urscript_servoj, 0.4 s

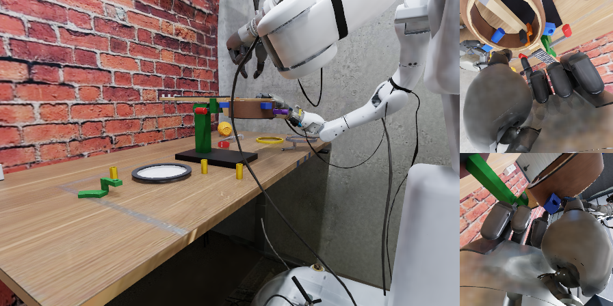R joints -57 -37 -24 -76 14 61 12, 449 -92 214, 3 99 -15, -96 -1 -28, 34, tips -66 -141 229, -62 -183 228, -30 -140 134, -6 -137 139, 10 -146 127. L joints 24 49 48 -156 59 60 -62, 445 31 303, 9 -26 -96, 99 8 7, 21, tips -58 155 217, -56 184 217, -28 153 120, -7 157 116, 12 161 110. Camera 28 820 242, 52 -83 -22, -85 -53 0
servoj([-1.0019, -0.6377, -0.4209, -1.3303, 0.2368, 1.0679, 0.2015]) # right
rq_move(165) # right
set_thumb([-0.066, -0.141, 0.229]) # right
set_index([-0.062, -0.183, 0.228]) # right
set_middle([-0.030, -0.140, 0.134]) # right
set_ring([-0.006, -0.137, 0.139]) # right
set_little([0.010, -0.146, 0.127]) # right
servoj([0.4170, 0.8628, 0.8341, -2.7149, 1.0248, 1.0495, -1.0856]) # left
rq_move(198) # left
set_thumb([-0.058, 0.155, 0.217]) # left
set_index([-0.056, 0.184, 0.217]) # left
set_middle([-0.028, 0.153, 0.120]) # left
set_ring([-0.007, 0.157, 0.116]) # left
set_little([0.012, 0.161, 0.110]) # left

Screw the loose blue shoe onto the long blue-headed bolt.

servoj([-1.0036, -0.5796, -0.4095, -1.3037, 0.1691, 1.0874, 0.1510]) # right
rq_move(159) # right
set_thumb([-0.066, -0.142, 0.229]) # right
rq_move(191) # left
set_thumb([-0.057, 0.155, 0.216]) # left
